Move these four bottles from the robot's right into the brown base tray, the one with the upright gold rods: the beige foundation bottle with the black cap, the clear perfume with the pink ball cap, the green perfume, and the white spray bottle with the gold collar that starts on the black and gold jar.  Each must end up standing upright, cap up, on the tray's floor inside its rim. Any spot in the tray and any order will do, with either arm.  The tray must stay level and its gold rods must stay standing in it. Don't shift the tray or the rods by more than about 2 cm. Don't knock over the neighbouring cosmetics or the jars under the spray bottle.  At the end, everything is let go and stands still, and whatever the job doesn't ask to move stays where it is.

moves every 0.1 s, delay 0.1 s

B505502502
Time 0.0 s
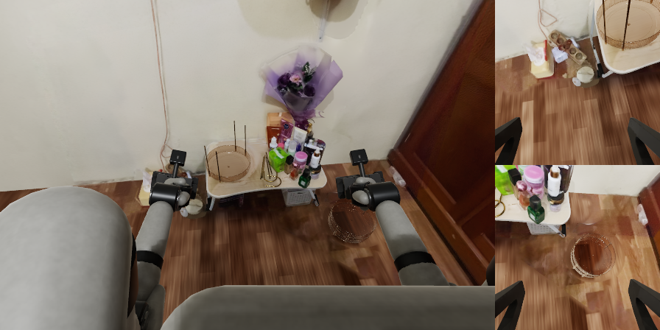C546 R590656384515566573597477501089e578602267 L442656383483566574597524500089e456602267

R501503497 L498499500 B509504500
R501503497 L498499500 B514505500
R501503498 L498499501 B517507500
R501502498 L499499501 B518507500
R501502498 B518507500
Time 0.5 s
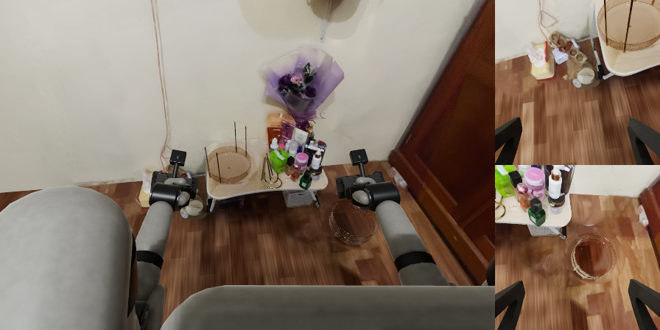C546 R588657381517566573597477498089e573604265 L440657385486566574597524497089e452603268

R501502499 B518507500
B518507500
B518507500
B518508500
B518508500
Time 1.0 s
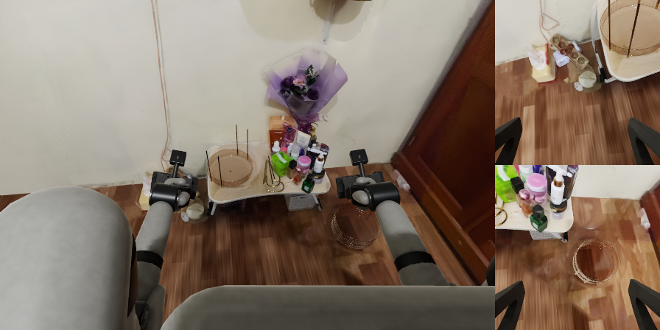C546 R588659381516566573597477500089e574606264 L440660382484566574597524499089e453605265

B518508500
B518507500
B518507500
B518507500
B518507500
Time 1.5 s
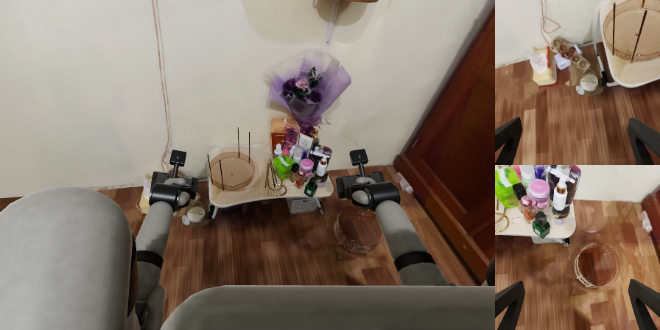C546 R586657381517566573597477498089e571604265 L438658385485566574597524498089e450603268

B518508500
B518508500
B518508500
B518507500
B518507500
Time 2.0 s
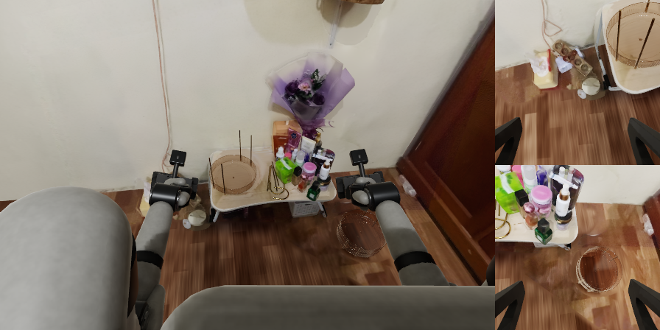C546 R587656382516566573597477499089e574603266 L439657384485566574597524499089e453602267

B518507500
B518507500
B518508500
B518508500
B518508500
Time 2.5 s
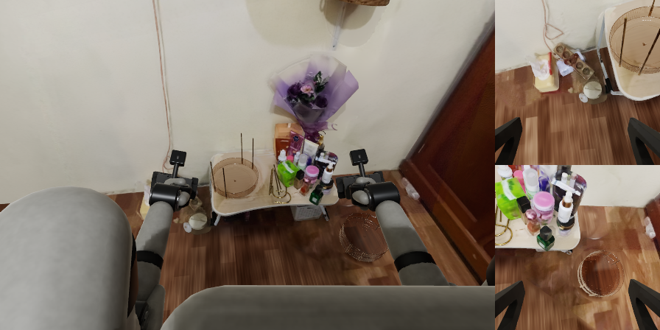C545 R588658383517566573597477499089e574604266 L440658385485566574597524498089e453604268

B518507500
B518507500
B518507500
B518507500
B518508500
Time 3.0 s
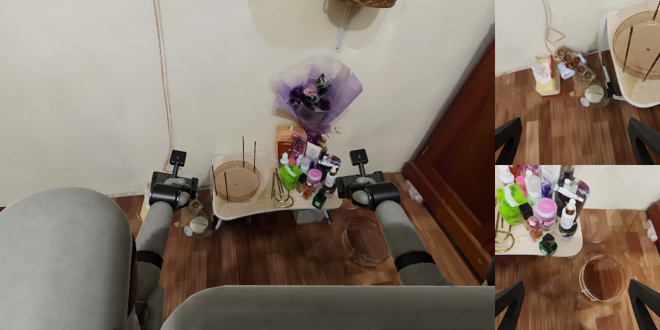C546 R591662385516566573597477500089e577608268 L443662385484566574597524499089e456608269

B518508500
B518508500
B518507500
B518507500
B518507500
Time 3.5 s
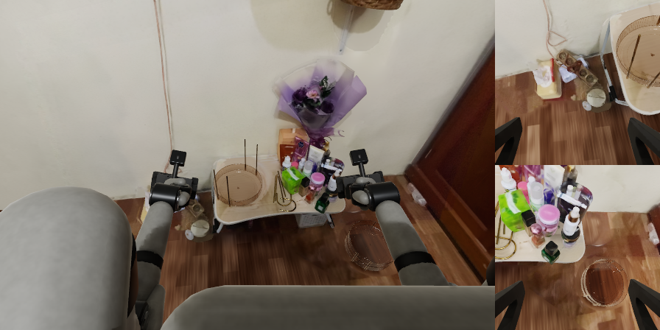C546 R589656382516566573597477499089e575603266 L441657384485566574597524498089e453602268

B518507500
B518508500
B518508500
B518508500
B518507500
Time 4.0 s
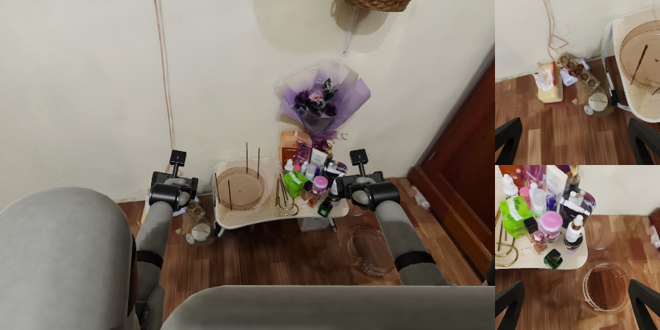C546 R590657384516566573597477499089e576603268 L442658386485566574597524499089e455603269

B518507500
B518507500
B518507500
B518508500
B518508500
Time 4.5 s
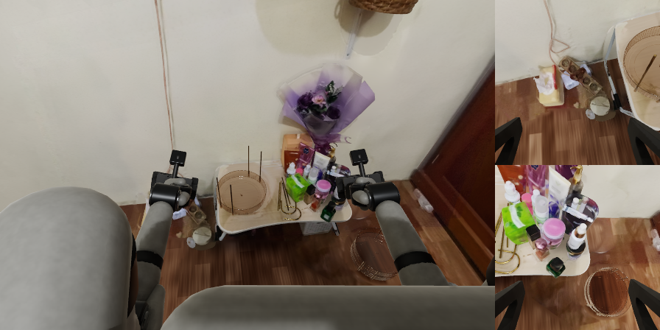C546 R587656383516566573597477499089e574602266 L439656384484566574597524499089e453602267

B518508500
B518507500
B518507500
B518507500
B518507500
